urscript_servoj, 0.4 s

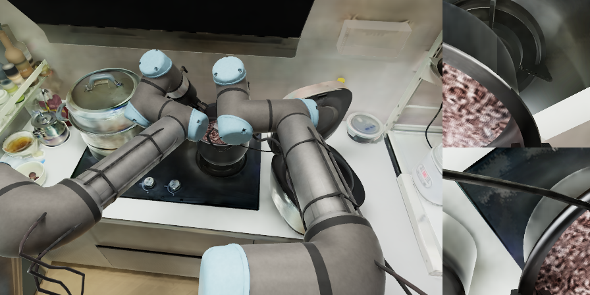R joints 92 -78 89 -114 -102 41, 623 -184 229, 23 -20 -95, 65 76 0, 14. L joints 60 -61 74 -132 -95 9, 751 -35 220, 38 -33 -86, 65 76 0, 14. Camera -15 -100 929, 64 -1 -77, -1 -100 0
servoj([1.5989, -1.3696, 1.5609, -1.9938, -1.7810, 0.7199]) # right
rq_move(213) # right
servoj([1.0413, -1.0592, 1.2844, -2.3111, -1.6636, 0.1541]) # left
rq_move(213) # left

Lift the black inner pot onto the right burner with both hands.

servoj([1.5985, -1.2847, 1.4964, -2.0085, -1.7817, 0.7241]) # right
rq_move(255) # right
servoj([1.0663, -0.9768, 1.1883, -2.3022, -1.6757, 0.1765]) # left
rq_move(255) # left
